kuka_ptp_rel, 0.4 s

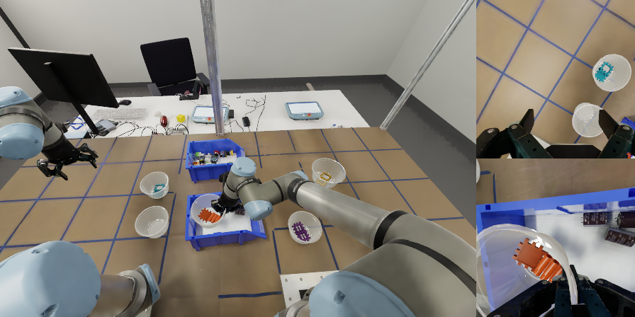R joints 110 -90 125 -131 -74 18, 343 -23 132, -2 29 -96, 5 -96 -29, 7. L joints -60 -78 -100 -89 90 -1, 425 472 348, 4 2 -100, 52 -85 0, 90. Camera -48 -67 901, 67 -4 -74, -6 -100 0

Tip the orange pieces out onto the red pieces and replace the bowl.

R: PTP_REL {A1 0.05, A2 -2.12, A3 -2.17, A4 4.27, A5 0.01, A6 0.04}
R: GRIP(6.8)
